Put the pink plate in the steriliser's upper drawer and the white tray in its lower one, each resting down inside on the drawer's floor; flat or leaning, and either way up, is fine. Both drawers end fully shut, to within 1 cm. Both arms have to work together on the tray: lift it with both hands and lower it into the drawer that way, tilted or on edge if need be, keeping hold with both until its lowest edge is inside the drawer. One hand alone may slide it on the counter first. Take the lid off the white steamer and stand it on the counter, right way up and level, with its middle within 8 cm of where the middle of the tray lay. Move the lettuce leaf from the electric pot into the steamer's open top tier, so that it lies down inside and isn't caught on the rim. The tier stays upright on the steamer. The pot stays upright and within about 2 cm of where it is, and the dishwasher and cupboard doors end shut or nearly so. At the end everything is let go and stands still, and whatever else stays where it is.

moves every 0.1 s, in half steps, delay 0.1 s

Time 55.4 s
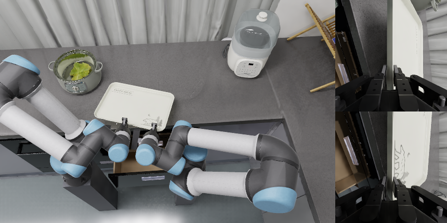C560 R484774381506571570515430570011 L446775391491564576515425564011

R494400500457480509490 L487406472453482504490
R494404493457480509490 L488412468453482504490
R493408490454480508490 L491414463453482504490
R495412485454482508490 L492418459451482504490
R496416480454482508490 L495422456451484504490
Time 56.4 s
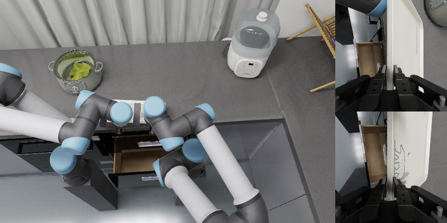C560 R483748377491596525502476597010 L444749378476592532502468595011

R511448459452490506490 L511446440449488505490
R513458459452490506490 L513458440449490503490
R514466458451490504490 L515466439449490503490
R519484461452490502490 L520484442450490500490
R523496464452490500490 L522500443451490498490
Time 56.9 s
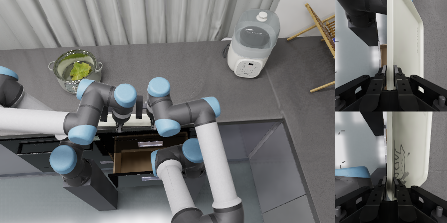C560 R485743371488599501497499600010 L446743370474596508498491600011

R524524470455490495490 L526532448454488493490
R528546475458490492490 L530558453455488491490
R527572486465490488490 L529592464461490487490
R525594492470492484490 L527618473466492483490
R519614501476494482490 L523638485473494481490
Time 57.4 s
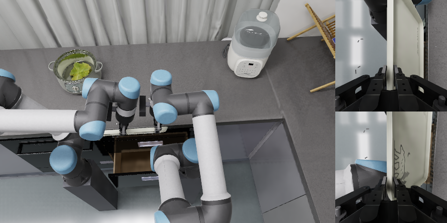C560 R489749366493597476492524597010 L451750363478596482491516598011

R513626509482496482490 L517652493480496481490
R506634513488498483490 L511660501486498481490
R503638516492500481490 L506666507490500480490
R496642516495500483490 L503668510492502481490
R494646516497502484490 L500670513495502483490
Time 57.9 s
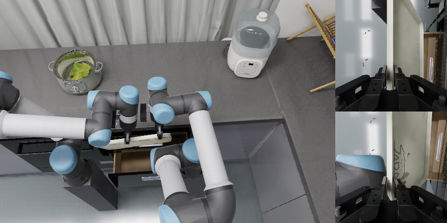C560 R491766367502595468493532594010 L453771363486596475492524597011

R492648515500504485490 L495670512497504484490
R489650514500504487490 L493670512497504484490
R486648510501506489490 L491666511498504486490
R486648508502506491490 L490662509498506488490
R485644505500506494490 L490656507497506490490
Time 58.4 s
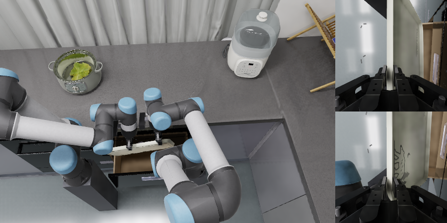C560 R490791369509594466498534594010 L452799365494596473495526596011

R486642502500506494490 L489652503498506492490
R485636500501506496490 L488644502498506492490
R485632498 L489638499498506494490
R486626496 L489630497496506495490
R486622496500504500490 L489622497497506497490
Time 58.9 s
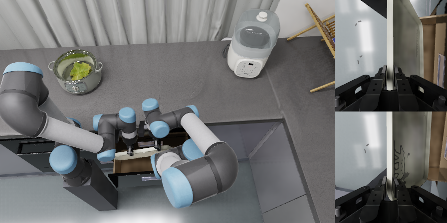C560 R489812369512593466501534594010 L451821366496596473499527596011

R486616494 L488616495497504497490
R488612493500506500490 L488610495498504499490
R488606493 L489606493
R488604493499506502490 L489602493498504499490
R488602493 L489600493
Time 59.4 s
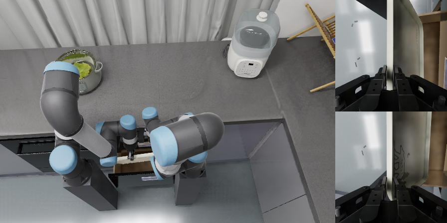C560 R487829368511593465504535594010 L449838366496596472501528596011

R487600491 L489598493498506499490
R489594491499504502490 L491594492498506501490
R489590493 L491588492498506501490
R491578492 L493576492
R492568494501504502490 L494566493
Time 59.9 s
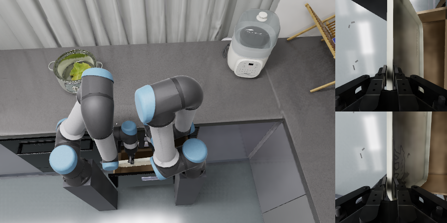C560 R486843366510593464505536593010 L448853365495596472503528596011

R493552496 L494550495
R493538498 L496536495
R496524499 L497524497
R496514501 L499514496
R496508501 L499506496
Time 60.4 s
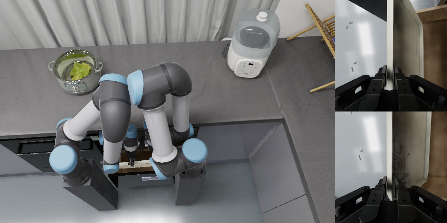C560 R485849366509593464506536593010 L447859365495596472504529596011

R498504501 L499502496
hold
hold
hold
hold
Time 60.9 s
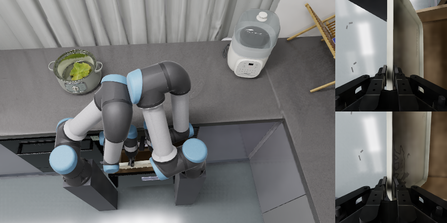C560 R485850366509593464506536593010 L447859365495596472504529596011

R497500503500500500514
R497500503500500500511
R497500503500500500511
R497500505500500500511
R497500505501500502510
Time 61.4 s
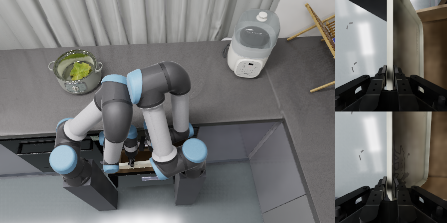C560 R485850365509593463506536593023 L447859364495596471504529596011

R497500505
R497500505
hold
hold
hold
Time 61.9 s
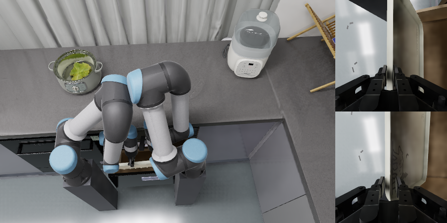C560 R485850366508593464506536593021 L447859364495596471504529596011

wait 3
R500500500500500500510
R500500500500500500510
R502500499500500500510
R502500499500500500510
R502500499499500498505
hold
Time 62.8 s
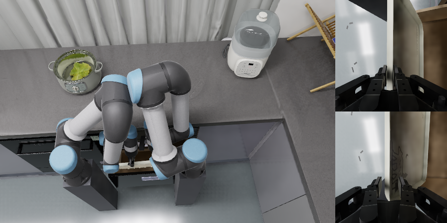C560 R485850366508593464506536593031 L447859364495596471504529596011

hold
hold
hold
hold
hold
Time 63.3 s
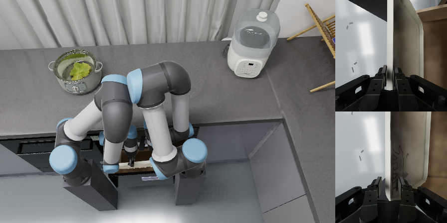C560 R485850366509593463506536593031 L447859364495596471504529596011

hold
R497490505
R496482507
R498456513502502499500
R498432520501502498500
R509404510503510489500
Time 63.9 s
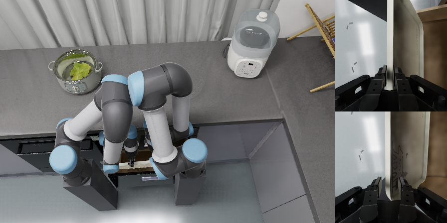C560 R485847367509593464506536593031 L447859364495596471504529596011

R521382502505518482500
R537364491506526473506
R549352483509532468506
R561336494512536465509
R571322506517538466509
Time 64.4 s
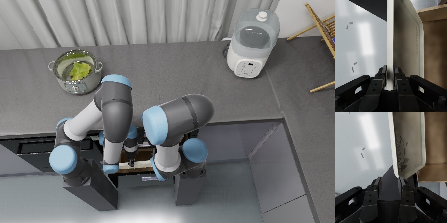C560 R489828367516592465521531593034 L447859364495596471504529596011

R581308538522540470509
R589296567527540477506
R591294602531538486507
R595296628534534494506
R596304651535530500506
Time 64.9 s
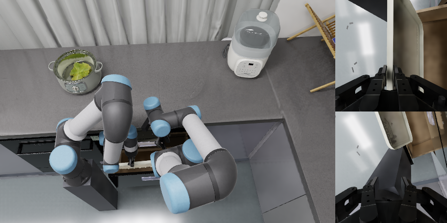C560 R501799377521594474542516589042 L447859364495596471504529596011

R597310667537526505505
R596318680538522509505
R599324689539520513500
R603330695538520516505
R606336700539518519500
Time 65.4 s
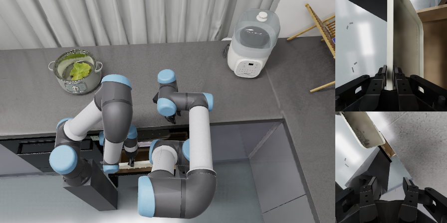C560 R513774400516598488552502585048 L447859364495596471504529596011

R611342702540518521505
R616346703540518521500
R624350703540520523505
R632354700540520523500
R643358697541522525500
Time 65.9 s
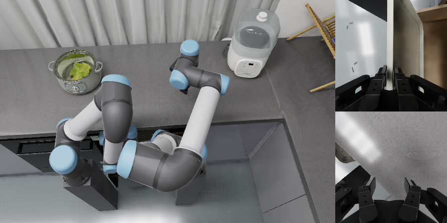C560 R529750430505600508561491579052 L447859364495596471504529596011

R652362692540522528500
R665368686540524528500
R676374681538526530500
R689380670538528530506 L504510501
R700386663536530531506 L509518502503500503490
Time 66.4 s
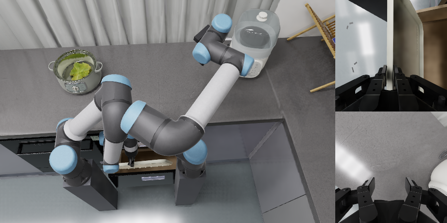C560 R551729459493596528571485569055 L447859364495596471504529596011

R711392653537532533508 L520546504509500508490
R719398645535534533508 L527570506514498512490
R729404636534536536507 L535600512518498518490
R736410629534536536500 L539624519521498521490
R737416621532536536505 L538638530518496524490
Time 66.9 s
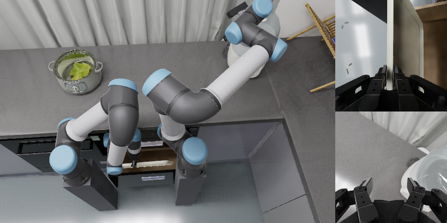C560 R581713482484587547584487553062 L451866365492597476502525597011

R739420614532536536500 L535648540514496525490
R718430599527534534500 L528652546509496522490
R699440586524530530500 L521654550504496522490
R656456566520524523500 L514652548499496519490
R619468550514518519500 L509650543496496516490
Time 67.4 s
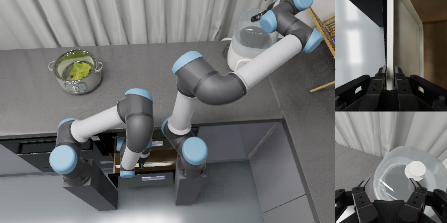C560 R616700499479574564594496535066 L457889372481596482498518598011

R580482530510512512500 L502634535495496512490
R549492518507508508500 L497618526495496510490
R530498510504504505500 L495600518496496507490
R518502505 L493586512495498506490
R513504502 L492572509497498505490
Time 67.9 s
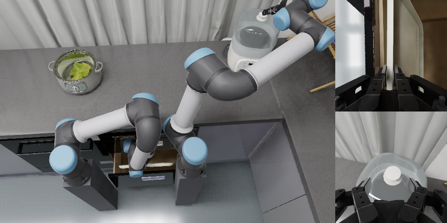C560 R625697503479571568595500530066 L459906376477595479495520598011

R511506501 L491560505
R508506500 L490546503
R508506500 L490536501
R506504500 L492524500
R504504501 L492516500
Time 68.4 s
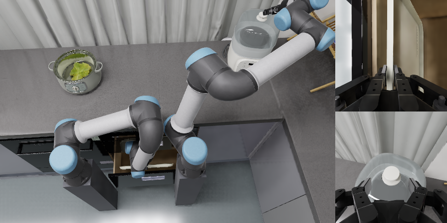C560 R625697503479570568596500530066 L459914377476595478494521598011

R504504499 L492512500
R504504499 L491508498
R504504499 L491506498
R504504499 L491506498
R504504499 L493506498
R504504499 L493506498
R502504499 L493506498
L493504498
L493504498
L494504500
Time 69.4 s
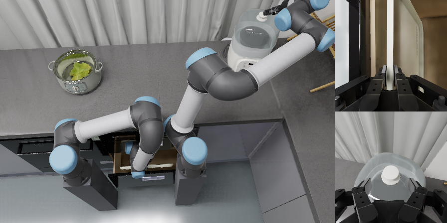C560 R626697503479570568596500530066 L459915377475594478494521598011

L494504500
L494504500
L494504500
L494502500
L496502499
L496502499
L496502499
L496502499
L496502499
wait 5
L499500498496498501490
L501502496492498500490
L501502496490498501490
L503504495490498501490
L503504495494498500514
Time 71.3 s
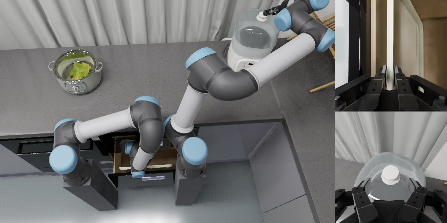C560 R626697503479570568596500530066 L458916377475594476493523597011

L501502498
hold
hold
L502502499498500501495
L502502499500500500487
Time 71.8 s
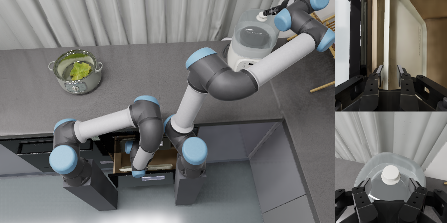C560 R626698503479570568596500530066 L458916376475593474493525597025

L502500499500500500487
L502500499500500500487
hold
hold
hold
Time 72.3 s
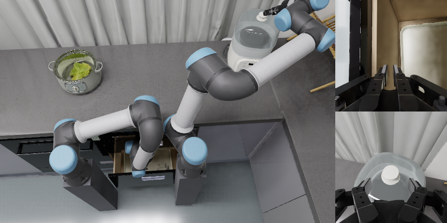C560 R626698503479570568596500530066 L458916376475593474493525597012

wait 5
L502500501
L501500504
L502500506502500501507
L500500506504500501507
L500494506504500501507
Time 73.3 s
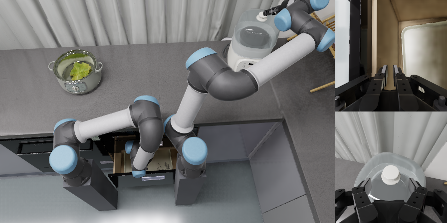C560 R626698503479570568596500530066 L458916376475593474492525597012

L500488506504500501507
L501476504506500500500
L501466504
L501456502506500500500
L502450501508500500500
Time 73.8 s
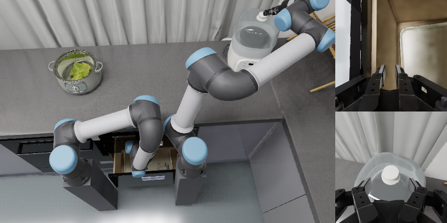C560 R626698503479570568596500530066 L458914377474594476492523597019

L503440497513500500500
L502430493519500501500
L510424478536500495491
L517424466550502493491
L525434453563502487486
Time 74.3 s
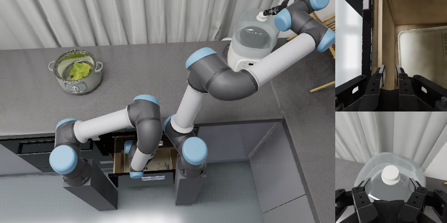C560 R626698503479570568596500530066 L458906376474595484492514599019

L531444445573502484486
L531458451564502483491
L527468458552502484493
L521476473534502488500
L514484483520500492500
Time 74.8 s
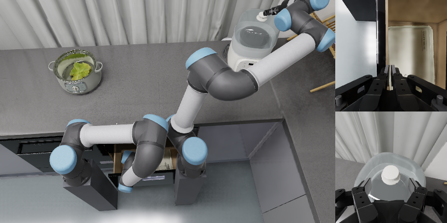C560 R626698503479570568596500530066 L462898368480596518493480598003

L508490491511500495500
L505492496505500496500
L504494499
L502494499
L502496499
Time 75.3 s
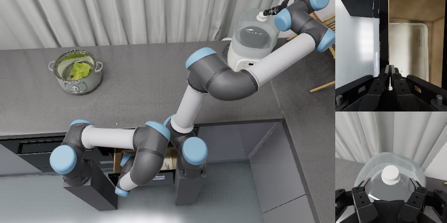C560 R626698503479570568596500530066 L462898367482596522493476597003

L502496499
L507496494510500499497
L509498487520502498497
L516500470544504495497
L526502455567506492497
L531512443585510491500
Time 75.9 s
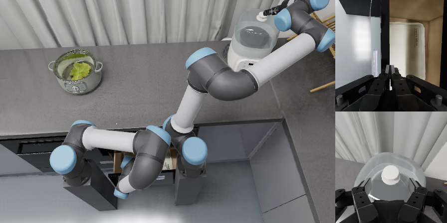C560 R626698503479570568596500530066 L464898365483593533493466594001

L537522437597512489500
L541548444601514488500
L546570451601516488499
L539574478584514489499
L531570499569514492499
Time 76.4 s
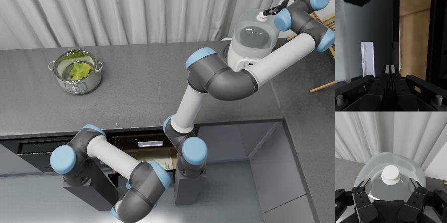C560 R626698503479570568596500530066 L469903357488570571496428570001

L521550533546510494499
L510532560529506498499
L501518594516504499499
L494510619508502500499
L490504641
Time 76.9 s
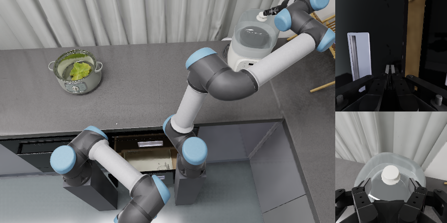C560 R626698503479570568596500530066 L472910362494551586496414551001

L485502657
L483500664
L482500668
L483498651
L483498637
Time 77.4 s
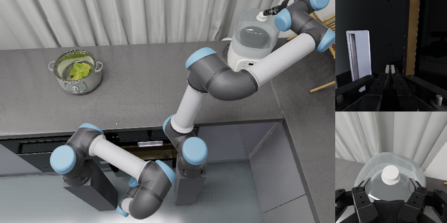C560 R626698503479570568596500530066 L471911384494550586496414550001

L484498607
L486498584
L489498560
L490498543
L492498528
